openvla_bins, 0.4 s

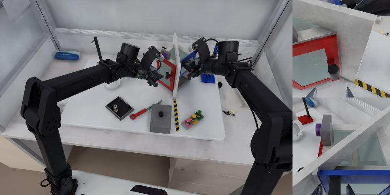R 168 -138 769, -61 -22 76, 72 -55 42, 28. L 55 -98 781, 77 2 63, 45 69 -57, 31. Camera 710, -2 -62 -78

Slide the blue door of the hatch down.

128 127 128 129 128 128 0 128 128 128 128 128 128 93
